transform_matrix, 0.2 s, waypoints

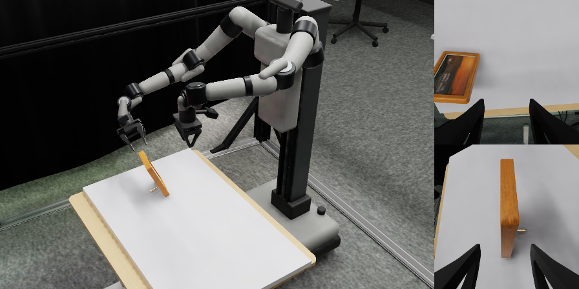R 558 -154 163, 2 87 -49, 91 -22 -36, 49. L 492 109 305, 0 -1 -100, 13 99 -1, 45. Camera 1241 1370 1292, -47 -68 -56, -82 57 0
right matrix: 0.418 0.908 0.023 0.558 0.434 -0.223 0.873 -0.154 0.798 -0.355 -0.487 0.163; gripper: 0.049
left matrix: -0.991 0.131 0.004 0.492 0.131 0.991 -0.012 0.109 -0.006 -0.011 -1.000 0.305; gripper: 0.045

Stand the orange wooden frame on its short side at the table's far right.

right matrix: 0.418 0.908 0.019 0.558 0.437 -0.219 0.872 -0.158 0.797 -0.356 -0.488 0.169; gripper: 0.050
left matrix: -0.992 0.130 0.000 0.492 0.130 0.992 -0.008 0.109 -0.001 -0.008 -1.000 0.305
